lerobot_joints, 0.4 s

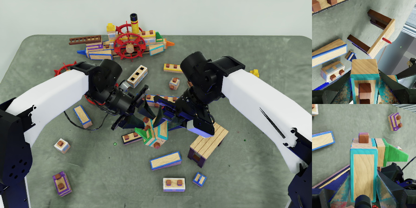R joints 29 105 94 -65 -39 -151, 297 -20 172, -17 63 -76, 0 77 64, 31. L joints -24 116 93 -57 55 -37, 326 6 141, -25 -80 -55, 29 -60 74, 31. Camera -7 -8 715, 57 0 -82, 1 -100 0
{"right_j1.pos": 29.4, "right_j2.pos": 105.0, "right_j3.pos": 93.9, "right_j4.pos": -65.1, "right_j5.pos": -38.9, "right_j6.pos": -150.6, "right_grip.pos": 35, "left_j1.pos": -23.5, "left_j2.pos": 115.7, "left_j3.pos": 92.7, "left_j4.pos": -56.9, "left_j5.pos": 55.3, "left_j6.pos": -37.3, "left_grip.pos": 36}

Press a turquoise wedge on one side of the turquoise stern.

{"right_j1.pos": 29.6, "right_j2.pos": 105.1, "right_j3.pos": 94.1, "right_j4.pos": -65.4, "right_j5.pos": -38.4, "right_j6.pos": -150.5, "right_grip.pos": 56, "left_j1.pos": -23.5, "left_j2.pos": 115.7, "left_j3.pos": 92.7, "left_j4.pos": -56.4, "left_j5.pos": 55.3, "left_j6.pos": -37.3, "left_grip.pos": 0}
